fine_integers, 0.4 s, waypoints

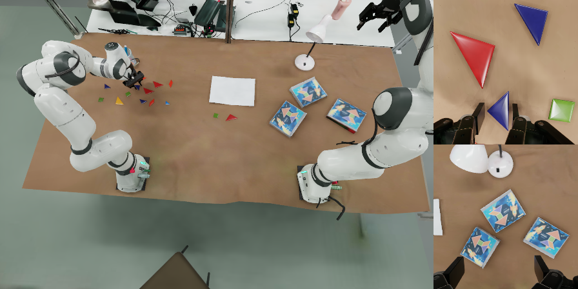R 547 -582 518, 0 5 -100, -3 -100 -5, 87. L 552 606 13, -1 0 -100, -71 71 0, 39. Camera -209 18 1172, 31 2 -95, 6 -100 0
54674,-58216,51751,-30944,408,-58,8742,55193,60555,1251,12008,-28966,-21,3916

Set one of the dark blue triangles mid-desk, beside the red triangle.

54673,-58216,51752,-30944,408,-58,8745,55310,60736,1297,12040,-29033,-60,24
